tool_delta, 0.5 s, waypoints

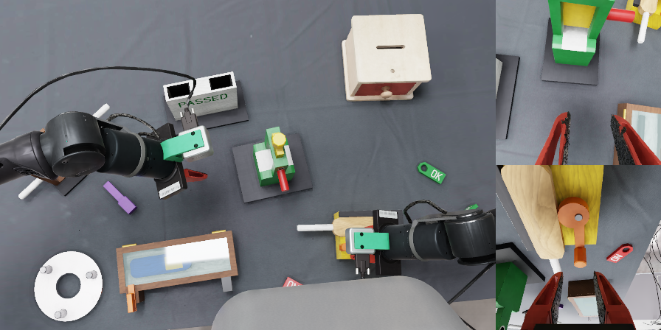R 204 810 29, -50 87 0, -2 -1 -100, 34. L -85 707 155, 56 83 6, 26 -10 -96, 30. Camera 921, 0 98 22, 100 0 0

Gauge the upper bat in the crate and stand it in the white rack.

R500500500500500500499 L395355489521464470499
